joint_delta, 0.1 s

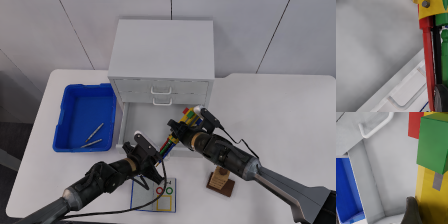R joints 49 93 -69 -20 30 94, 320 2 255, 52 42 -74, -33 -70 -63, 44. L joints -41 72 -39 -11 18 12, 245 77 234, 47 -49 -73, -70 -71 3, 6. Camera 1 7 1014, 46 4 -89, 2 -100 -4

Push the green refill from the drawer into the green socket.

R500500500500500500456 L501502497505498496494
